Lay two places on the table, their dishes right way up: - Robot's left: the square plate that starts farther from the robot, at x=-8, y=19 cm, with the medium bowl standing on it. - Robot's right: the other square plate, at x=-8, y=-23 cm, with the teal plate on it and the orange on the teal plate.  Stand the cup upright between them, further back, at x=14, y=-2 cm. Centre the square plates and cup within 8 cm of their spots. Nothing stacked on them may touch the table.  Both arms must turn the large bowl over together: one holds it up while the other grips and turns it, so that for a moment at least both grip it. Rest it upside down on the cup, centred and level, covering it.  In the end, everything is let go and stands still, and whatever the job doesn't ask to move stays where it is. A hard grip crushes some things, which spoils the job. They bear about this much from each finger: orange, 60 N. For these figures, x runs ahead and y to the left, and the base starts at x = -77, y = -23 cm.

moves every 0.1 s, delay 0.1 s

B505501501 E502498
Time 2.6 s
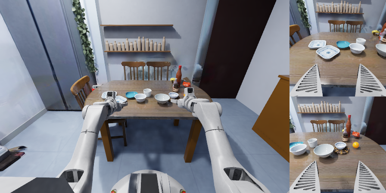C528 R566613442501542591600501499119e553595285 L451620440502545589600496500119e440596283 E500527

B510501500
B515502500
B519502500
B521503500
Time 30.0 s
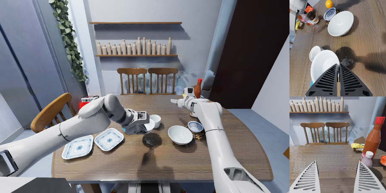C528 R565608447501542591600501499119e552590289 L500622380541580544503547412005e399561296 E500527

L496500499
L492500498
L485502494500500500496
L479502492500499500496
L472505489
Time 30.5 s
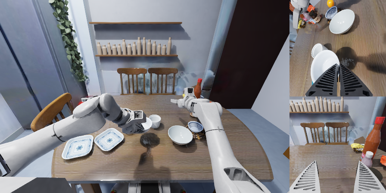C528 R565608447501542591600501499119e552590289 L494620380540579546504548413005e395559291 E500527

L468505487499499500496e477485473
L466507486498498500496e478483471
L464506487
L465507486498499501496
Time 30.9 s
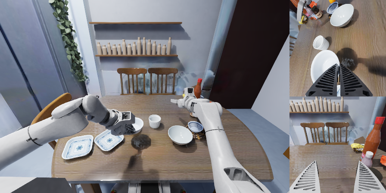C528 R565608447501542591600501499119e552590289 L480619377539579547507548413005e387554280 E500527

L466510485498498501496
L467509485
L467510483498499501496
L466512483497498501496
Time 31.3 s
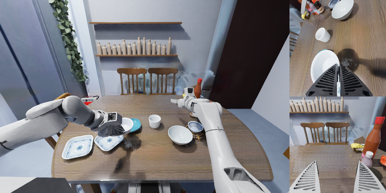C528 R565608447501542591600501499119e552590289 L465619374537579549510549413005e381547268 E500527

L467512483497498500496
L467512483497499500496e497501466
L468514480496499500496e499507467
L468512482497498499496
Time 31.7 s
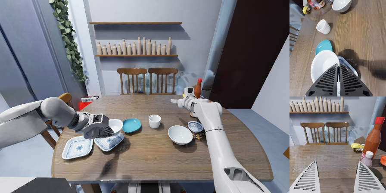C528 R565608447501542591600501499119e552590289 L451619371535580549512548413005e379544256 E500527

L467511484
L467511484498498500496
L467510485498498500496
L467508486498498499496
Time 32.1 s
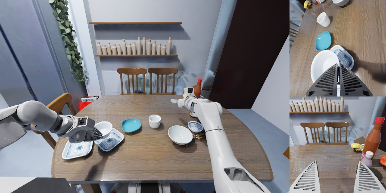C528 R565608447501542591600501499119e552590289 L437620366534580549515547413005e379546245 E500527

L466507487498498500496
L466509488498498500496
L466510488
L467509489499498500496e500492484
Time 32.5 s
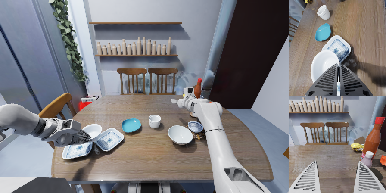C528 R565608447501542591600501499119e552590289 L423621363533581549517546413005e380546237 E500527

L470515490e499490488
L476520489
L480517491
L484513495
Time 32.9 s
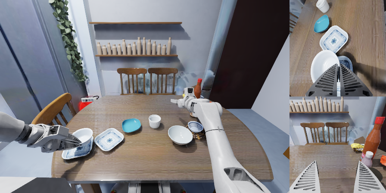C528 R565608447501542591600501499119e552590289 L412627359532581549518545413005e380545233 E500527

L491508497
L494509497
L495511497e498494500
L495512497e498493501
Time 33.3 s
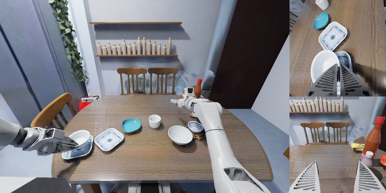C528 R565608447501542591600501499119e552590289 L408630359532581550518546413005e380545233 E500527

L497510496
L498508497
L500506498
L501506498
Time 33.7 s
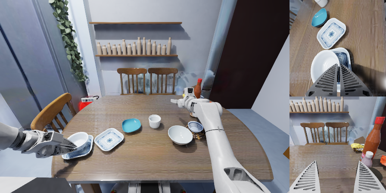C528 R565608447501542591600501499119e552590289 L406633359532581549518545413005e380544233 E500527

L501507498
L500507498
L499505499
L500503499
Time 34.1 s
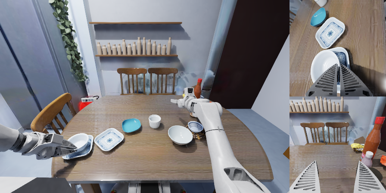C528 R565608447501542591600501499119e552590289 L406635358532581549518545413005e380544233 E500527

hold
hold
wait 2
R499501495499498498460 L501501499500500500520
R499501490499496496460 L500500500500500500520
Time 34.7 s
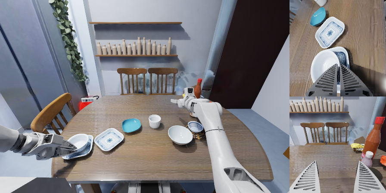C528 R565607446500542591600500499099e554591288 L406635358532581549518545413008e380544233 E500527

R497504480498491493460 L501494497500500500516
R497507472497488490463 L502489494
R499509466496487487472 L506485493501502502500
R498509463495485486494 L510483494501505505500
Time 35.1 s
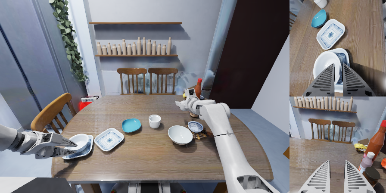C528 R562609436491545589598489515036e564593283 L408630357532581550516547413023e380543232 E500527

R499509462495485486500 L516487499502508508500
R500508463496485486500 L520490504504511511500
R498509462495485486500 L523494509505513512500
R498510462495485486500 L526498511505514513500
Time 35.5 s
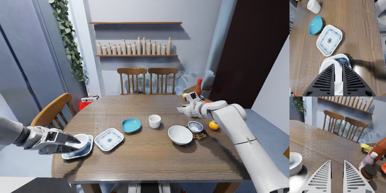C528 R561611422482553583589472537037e582593276 L415626359527582550497552415023e379540233 E500527

R497509462495484486500 L527501512505515514500
R496509462496484487500 L526501513505515513500
R496507463496484487500 L523503513505514513500
R496508462496484486500 L521506512506514514500
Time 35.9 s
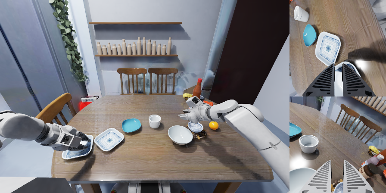C528 R559614407475562575572460557037e599588270 L425628363522584550469555422023e377535242 E500527

R496507462496484486500 L517509510505513512500
R495509462496484486500 L513511508504511510500
R495508463496484486500 L507509506503508508500e501507511
R496508462495484486500 L503506504502505506500e501515503
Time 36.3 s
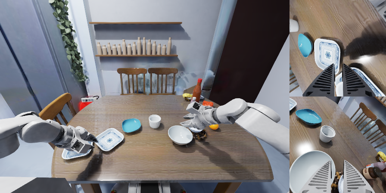C528 R557616392472571565549452573037e613578265 L430634365517584551448552432023e377532249 E500527

R497507463496484486500 L503496508503502502500
R497507463496484487500 L501496505
R497507465496485488500
R498504472497487489500 Le502516494
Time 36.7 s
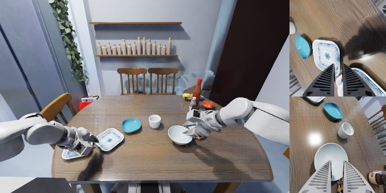C528 R555619377472579554523451584037e622568263 L431633366516583553446552434023e377536250 E500527

R498503478498490491500 Le502519493
R498504482498492493500 L502495504
R498504486499493494500e501498498 L500499500
R499503489499493495500e499503498
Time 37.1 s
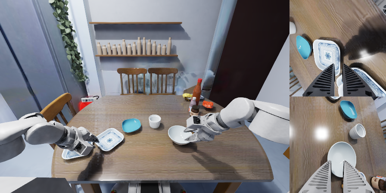C528 R556620370475584549507451587037e626562263 L431633367516583553446553434023e378540248 E500527

R496505488498494497500 Le503515495
R498502492499496497500 Le503516495
R499501495500497497500 L502499502
R499502496500497498500
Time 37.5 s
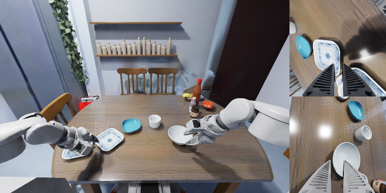C528 R555622366476586546500453588037e626562262 L431633367517583553447553434023e378542247 E500527

R499503496500497498500e498504499
R499505494499497497500e497505500
R498504495499498498500
R498499499 Le502508497
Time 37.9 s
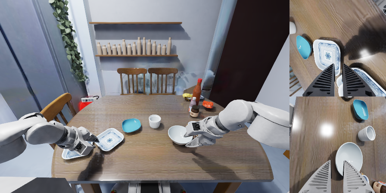C528 R555624364477587544496454589037e626562262 L431633367516583553446553434023e378543247 E500527

Le502507498
hold
hold
hold
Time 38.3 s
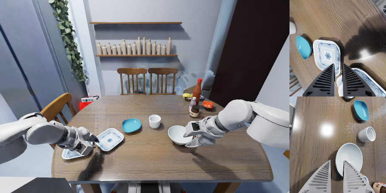C528 R554623364477587544495454588037e625562263 L431633367516583553446553434023e379544247 E500527

R500503501 L500503501
R500506502 L501506502
R500509506 L502509505
R499512509 L503512508
R498514511 L502511511
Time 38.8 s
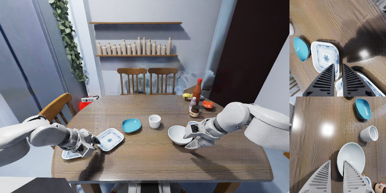C528 R554628365477587543495454589037e625564263 L433638367517584552446552434023e379546249 E500527

R499515512 L502509512
R499513512 L501505510500499500490e503511507
R499511510 L500502509500499500490e503511503
R499506508 L501500506501500500494
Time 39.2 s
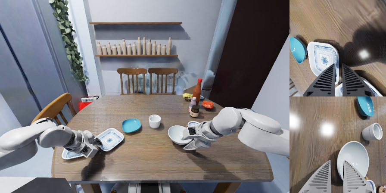C528 R554634368477587544495454589037e623567264 L434641370517584552447552433012e380548252 E500527

R499504506 L500499503
R499502504500499500463 L500499501500500500488
R499500503500499500463 L499500500500500500488
R499499502500500500483 L500500500
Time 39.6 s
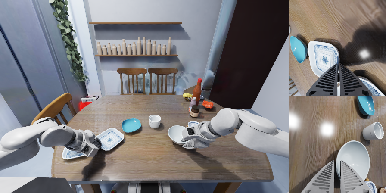C528 R554635370477587544494454589006e622568264 L434641370516584552446552434002e380549253 E500527

R500500500500500500494
R500501500500500500494
R500501500500500500494
R500495500 L500492500
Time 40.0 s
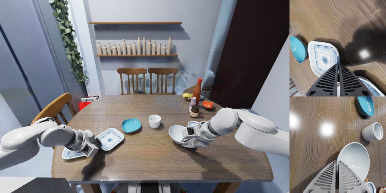C528 R554635370477587544494454589006e622568265 L434641370516584552446552434002e380549253 E500527

R500489500 L500484500
R500482500 L502475499
R500476503 L502470498
R500477504 L502474498
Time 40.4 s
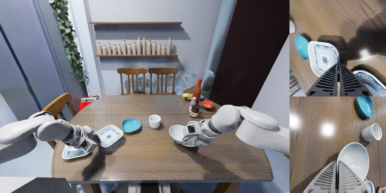C528 R554630369477588543494455589006e623566266 L433631371516583553446552434002e379547252 E500527

R500480504 L503481497
R500487503 L503491497
R500493503 L503498498
R500496502 L502500498
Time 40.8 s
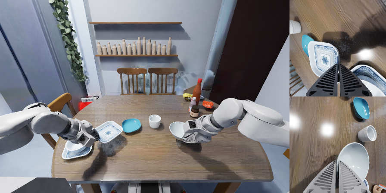C528 R554626369477587543494455589006e623565267 L433627371516583553446552434002e379545251 E500527

R500496502 L502500499
R500496502 L502500499
R500496502 L502500499
R500498502
R500498501
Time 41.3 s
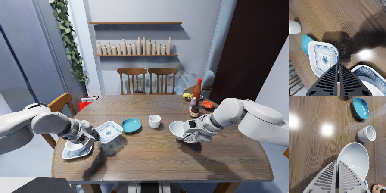C528 R554625370477587543494454589006e623565267 L434627371516584552446552434002e379545251 E500527

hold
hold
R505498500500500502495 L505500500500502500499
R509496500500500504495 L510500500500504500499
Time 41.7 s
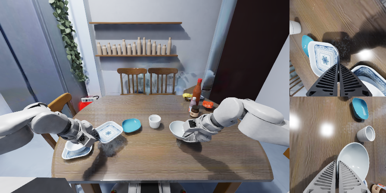C528 R554623371476586544495453588006e624564266 L434627370517584552446552434002e379544252 E500527

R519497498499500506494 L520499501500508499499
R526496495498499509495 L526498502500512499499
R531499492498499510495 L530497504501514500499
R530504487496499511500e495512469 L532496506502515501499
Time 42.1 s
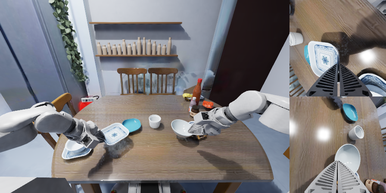C528 R564615374466582547500450587000e626562258 L446628369526584547437552443002e379544257 E500527

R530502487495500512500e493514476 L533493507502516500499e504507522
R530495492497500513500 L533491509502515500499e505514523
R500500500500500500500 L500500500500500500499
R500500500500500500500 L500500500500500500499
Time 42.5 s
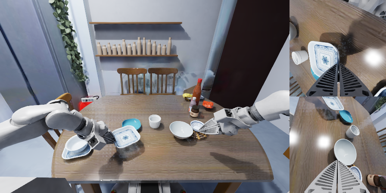C528 R573614371457579544506454588000e625564251 L455626371533583544429553454002e380544264 E500527

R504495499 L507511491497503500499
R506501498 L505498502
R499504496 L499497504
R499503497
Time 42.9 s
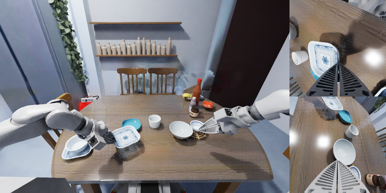C528 R574612372456578545506453588000e625564251 L457629368534585541428551454002e380544264 E500527

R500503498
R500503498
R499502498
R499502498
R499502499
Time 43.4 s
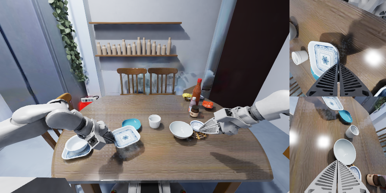C528 R574613372456578544506453588000e625564251 L457629368534585541428551454002e380544265 E500527

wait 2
R503501504501499499500 L505497500501502500499
R506502508502499498500 L509494500501504500499
R515502520504499495500 L520492502501509500499
R522504528505498493500e507486516 L529491504501513501499
